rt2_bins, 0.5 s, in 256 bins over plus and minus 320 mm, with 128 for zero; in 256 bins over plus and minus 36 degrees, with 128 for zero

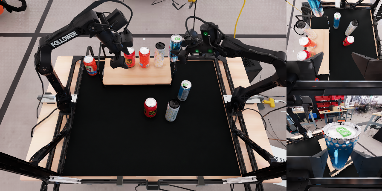R 188 -112 285, 42 80 -43, 89 -46 0, 53. L 96 111 303, -2 -50 -87, -100 1 2, 78. Camera -482 38 963, 51 0 -86, 0 -100 0

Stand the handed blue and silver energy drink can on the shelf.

0 104 179 108 128 129 193 134 128 128 128 129 129 129 1
